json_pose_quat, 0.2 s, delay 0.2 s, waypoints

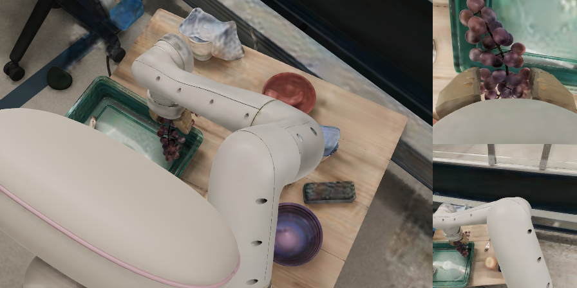R 540 229 103, 0 2 -100, -5 100 2, 68. Camera 39 -147 1310, 38 19 -91, 45 -89 0
{"arm": {"position": [0.540, 0.229, 0.103], "rotation": [0.002, 0.023, -1.000, -0.009], "gripper": 0.068}}

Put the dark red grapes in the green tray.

{"arm": {"position": [0.451, 0.241, 0.101], "rotation": [0.000, -0.019, -1.000, -0.001], "gripper": 0.028}}
